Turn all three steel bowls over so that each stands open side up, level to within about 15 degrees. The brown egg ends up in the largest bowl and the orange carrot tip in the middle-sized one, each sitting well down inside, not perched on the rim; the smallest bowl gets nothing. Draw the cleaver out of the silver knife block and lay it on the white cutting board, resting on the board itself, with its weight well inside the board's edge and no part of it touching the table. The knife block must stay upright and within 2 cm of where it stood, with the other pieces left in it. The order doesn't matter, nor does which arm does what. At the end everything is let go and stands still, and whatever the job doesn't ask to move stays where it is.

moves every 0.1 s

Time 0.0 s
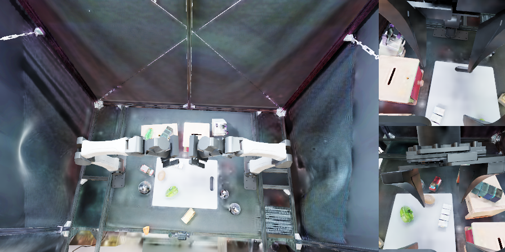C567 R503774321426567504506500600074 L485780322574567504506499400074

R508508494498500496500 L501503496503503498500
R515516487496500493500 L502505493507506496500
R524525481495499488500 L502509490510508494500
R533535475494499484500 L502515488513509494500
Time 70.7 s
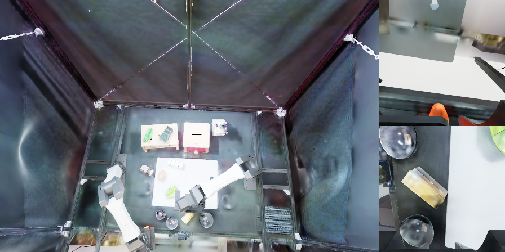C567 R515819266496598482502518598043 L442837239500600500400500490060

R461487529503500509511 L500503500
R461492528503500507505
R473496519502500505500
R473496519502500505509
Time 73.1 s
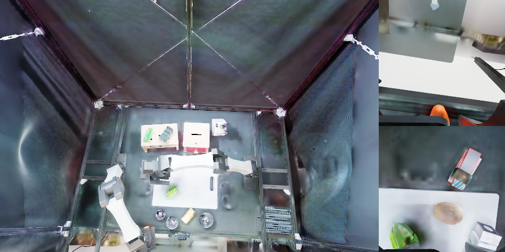C567 R468820306478597497500503600072 L442838239499600500401499490060

R485499506502497505500
R487499507501498504500
R486499507501498505500
R485500506501498505500
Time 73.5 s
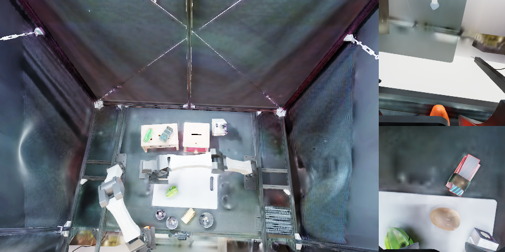C567 R466821308477597498497502600072 L442838239499600500401499490060

R488499504501499504500
R488497502501499504500
R489495501500500505500
R491495501500500504500
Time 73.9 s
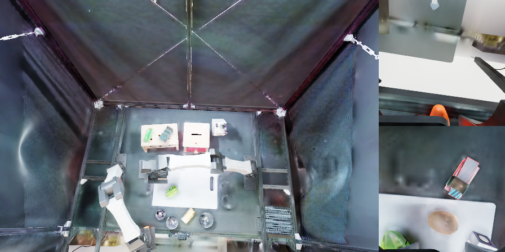C567 R465822308476597498496501600072 L442838239499600500401499490060

R493495501500500504500
R493495501500500504500
R493495501500500504500
R495495501
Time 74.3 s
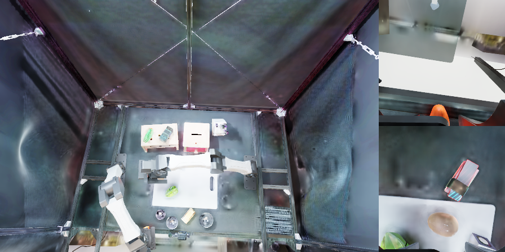C567 R464822309475597498496501600072 L442838239499600500401499490060

R496495501
R498496500
R499496500
R499496500
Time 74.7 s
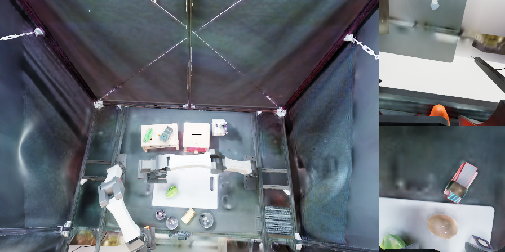C567 R463822309474596498496501600072 L442838239499600500401499490060

R500496500
R500496500
R500496499
R500497500
R500496500
R500497500
R500497500
R501497500
R501498500
R501498500
R501498500
R501498500
R501498500
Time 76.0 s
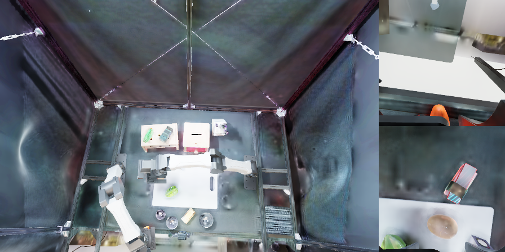C567 R463821309473596498496501600072 L442838239499600500401499490060

hold
hold
hold
hold
hold
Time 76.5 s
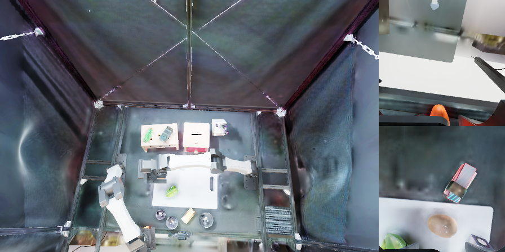C567 R463821309473596498496501600072 L442838239499600500401499490060

R500501500499505499500 L500500500500500500460
R500500500497510499500 L500500500500500500460
R500501500495517498500 L500500500500500500466
R501505500494523497500 L500500500500500500485
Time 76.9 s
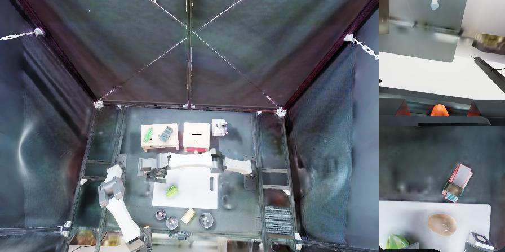C567 R462818309471596499504503600072 L442838239499600500401499490025

R501508499493527496500 L500500500500500500488
R502513498493529495500 L500500500500500500488
R501514497492530495500 L500488500500499500488
R501516497492530494500 L500477500
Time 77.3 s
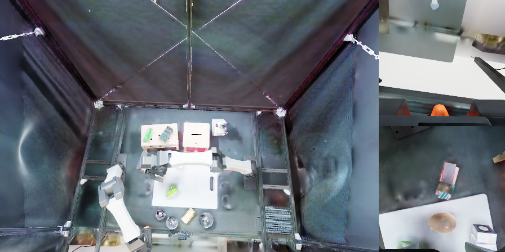C567 R462816309472596500529509595072 L442836239499600500401499490024

R501516498492531494493 L503470502498494499490
R501515498493531495493 L506469504497490498490
R500517498493531495500 L511472509496485498490
R501516498493531494500 L516471508495483497490
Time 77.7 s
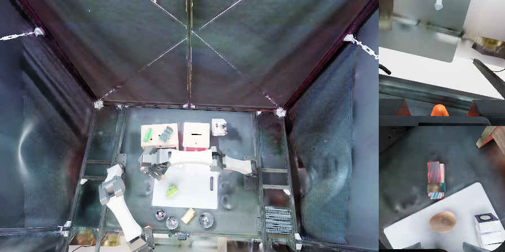C567 R462817309474597501554514583065 L445831240500600500402500480024

R500513498493531495494 L521471507494482496490
R500510499493531496494 L523473506493482496490
R501510499493531496500 L524475506493483496490
R502509499493531496500 L525476507494483496490
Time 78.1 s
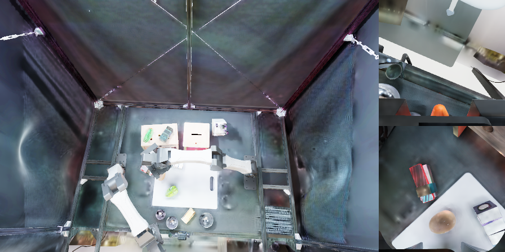C567 R463818309477597502575516564059 L454827242503600496407501463024

R500505499493531498495 L526476507494483496490
R498502499493531499495 L526477506494483496490
R496500499494531500500 L526479507495483496490
R495501499494531500500 L525480508495483496490
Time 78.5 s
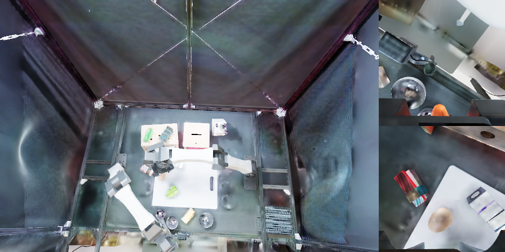C567 R463817309480598503590518540054 L463822244507599491415501447024

R495504499494531499500 L524483507495483496490
R496506499494530499500 L522486507496484497490
R496506500495524499500 L515489505497488498490
R497507501496523499500 L513493504497488498490
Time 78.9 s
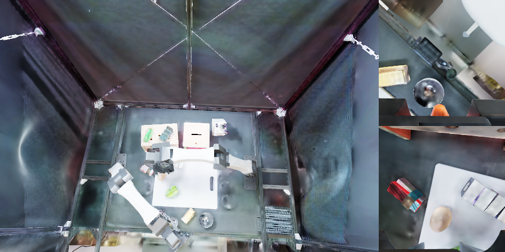C567 R463817309481598503597518516054 L471818245512598487424501435024

R496506501496521500500 L511498504498489499490
R497506501496521500500 L511499504498489498490
R497507501497519500500 L511502502497490498490
R495507500497519500500 L510504500497490497490
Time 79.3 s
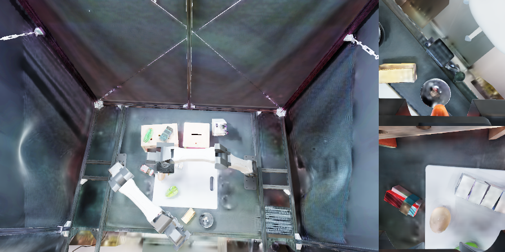C567 R463817309482598504598518499054 L474818247514598487431500428024

R495508501497518500500 L509507499496491496490
R496508500497517500500 L507509500497491497490
R497510500497519500500 L504507501498493497490
R496510500496522500500 L504500500498495497490
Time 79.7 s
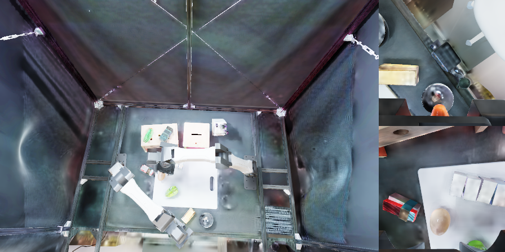C567 R463818309484599504597517483054 L475821247515598486436499423024

R496509500497518500500 L503498499498497497490
R495508500498512501500 L502497501499498497490
R496507499499507501500 L501497502
R497506499499504500500 L500497502
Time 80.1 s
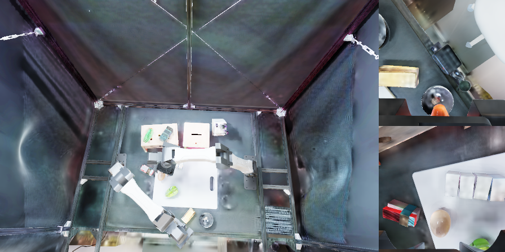C567 R462819309484599505595517473054 L476822247516598486437499422024

R498506499500503500500 L500496502
R498506499 L501493501
R498506499 L501492500
R499505500 L501494499
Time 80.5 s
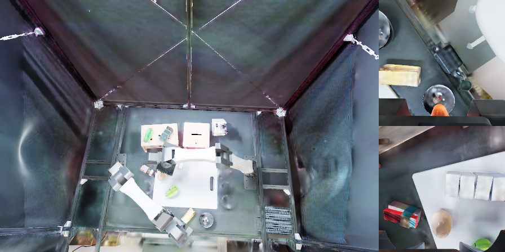C567 R462819310483598505594517470054 L476820247519597485438500422024

R500504500
R501504499 L499502500
R501503499 L499503500
R501502499 L499503500
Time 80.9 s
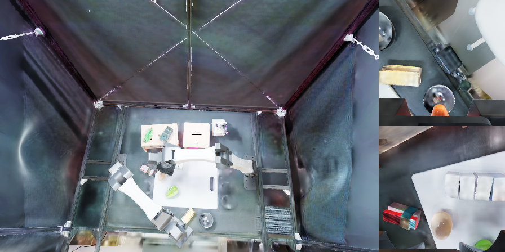C567 R462820310484599505594517470054 L476820247519597485438500422024

L499503500
L499503500
L499503500
L499503500
L499502500
L499502500
L499502500
L499502500
L499502500
L499502500
L499502500
L499502500
L499502501
L499502501
L499502501
R499502499504500498505 L499511501
R498504497509499497505 L500521501
R498504496511499496505 L501529501
R498506497511499496500 L504530498
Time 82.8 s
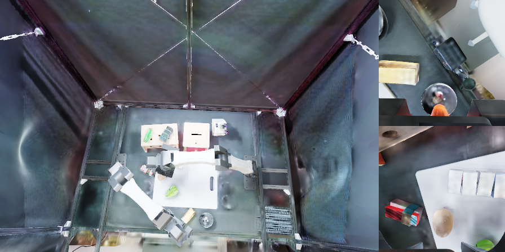C567 R461819308484598512595519474060 L474826249516598487438500422024

R500516503508501495500 L506525495
R499524509505502496500 L508520493497500497490
R498531512503503497500 L509510492497500497490
R496536511502502498500 L509504493497500497490
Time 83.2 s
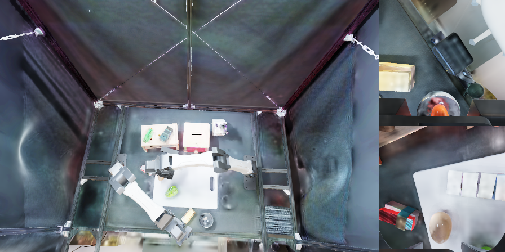C567 R462824308487598517595517476060 L474833249516598488438500422024

R494535509 L507500494497500497516
R491530509 L506499495497500497516
R491520509 L505498496498500498513
R492513508 L504498497
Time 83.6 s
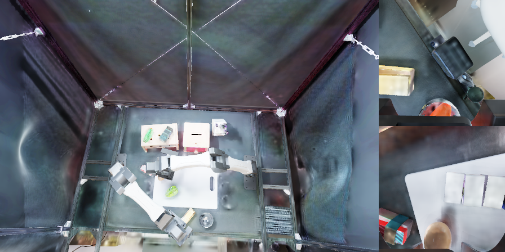C567 R461831308488598517595516475060 L475833248517598487438500422040

R494509508 L502487498
R496509507 L501476499
R497509507 L496462499498501499506
R498509507 L492450499498502499506
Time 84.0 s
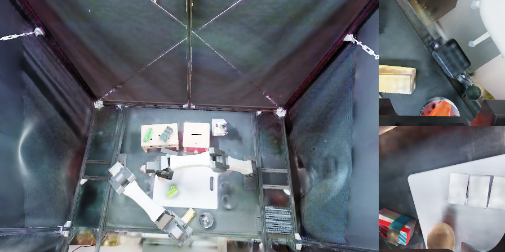C567 R460831309487598518595518475060 L475830248517598487438500422044

R499508506 L491457500
R499505504 L480458497498505499527
L470461493498507499527
R499499499 L464464490499509499516
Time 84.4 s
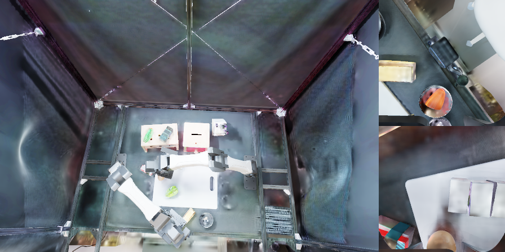C567 R460833310488598518595517474060 L471821246517597485435500424075

R499498499 L468467491499508499500
R500499499 L473472495499507500500
L478477498499505500500
L480478498499505500500
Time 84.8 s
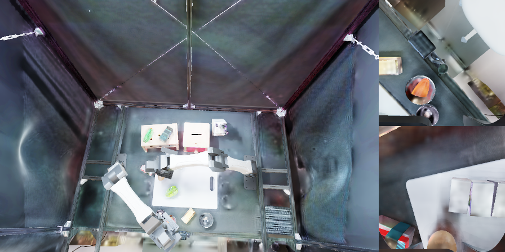C567 R460833310488598518595517474060 L464817244516598485430500429074

L482478497499505499500
L483478497499505499500
L486479497498504499500
L488479498498503498500
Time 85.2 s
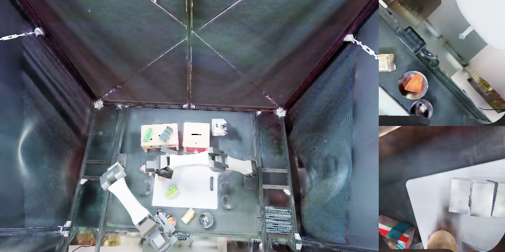C567 R460833310488598518595517474060 L460816243514598485427500431074

L490477497497503498500
L489477497497503498500
L491478497497503498500
L493480498497502498500
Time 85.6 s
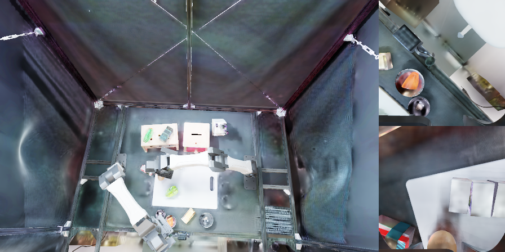C567 R460833310488598518595517474060 L457814242513598485426500433074

L496480498497501498500
L497481499497501498500
L497481498496501497500
L497482498496501498500
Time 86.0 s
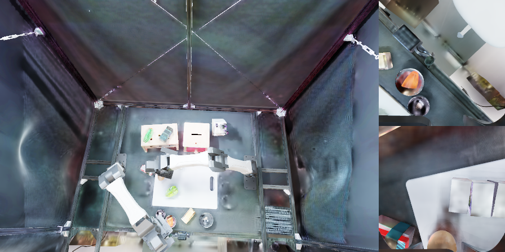C567 R460833310488598518595517474060 L457813242514598485425500433074

L497484498497501498500
L498489499
L499497500
L499502502
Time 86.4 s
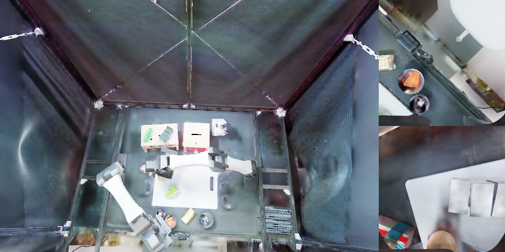C567 R460834310488598518595517474060 L457809241516597482425500434074

L499503501
L500503501
L500503500
L500503500
L500503500
L500502500
L500502500
L500502500
L500502500
L500502500
L500502500
L500502500
L500502500
L500502500
L500502500
L500502500
R500499500500500500464 L500502500
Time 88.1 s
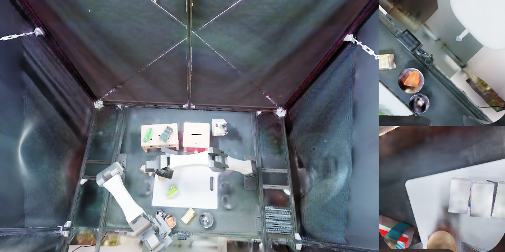C567 R460834310488598518595517474054 L457809242516597482425500434074

R500499499500500500464
R500499499500500500476
R500499500500500500485
R500499500500500500485
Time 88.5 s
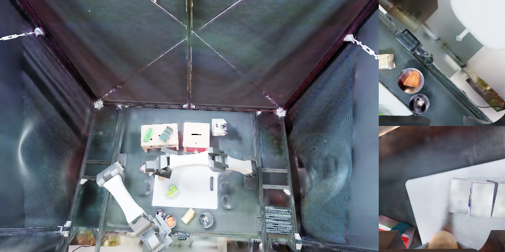C567 R460834310488598518595517474039 L457809242515597483425500434074

R500499500500500500485
R500487500
R500476500
R512467498498500500490
R523466497497500499490
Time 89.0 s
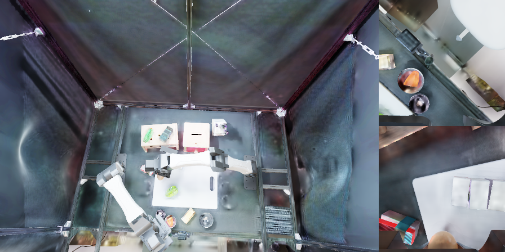C567 R460828310487597518595518474039 L457809242515597483425500434074

R532472496496500497490
R538477493495500497490 L502499509497500498500
R541483491495500498490 L504497517495500497500
R543488489495499498490 L505494524493499495500
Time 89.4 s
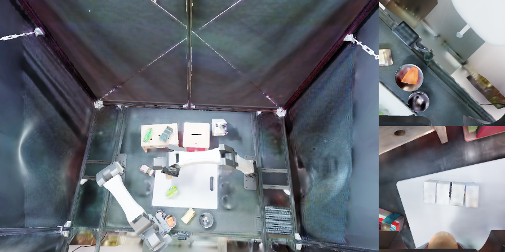C567 R474820309491598515596513474039 L455813245513598484425500434074

R538488487495499501490 L512482530488498491500
R533487486495499503490 L517476533484497487500
R533488483495498503490 L518476536483498485500
R520491485496498503490 L516480523486499488500
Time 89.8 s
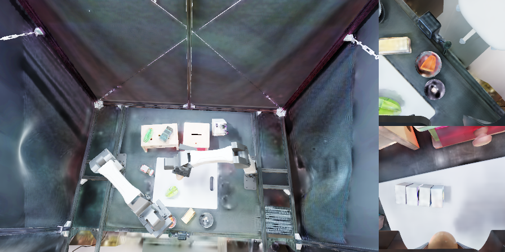C567 R488817308492599513596511475039 L457809258521595476428499430074

R520493483495497503490 L517483522488499487493
R523494482495497502490 L518486524488498487493
R534495479495496501490 L516487535488496486500
R524493481496497501490 L514485527491497488500
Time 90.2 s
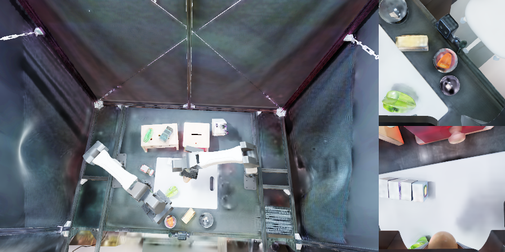C567 R497815304491599511597511478039 L460808269530590470432498427068

R523492479496496501490 L516482525491497486495
R524494477496495501490 L518484527492496485495
R534497474496493499490 L517487536492494485500
R526497479496495499490 L515487529494495487500
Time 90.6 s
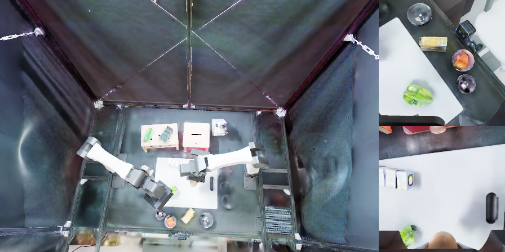C567 R506813298489599508598512485039 L463806279542585467437501422062

R522495476497493499490 L516486527495495486500
R522496472497492498490 L518487529495494486500
R529497466497489496490 L519487538496492485500
R525498474497492496490 L516487530497493487500
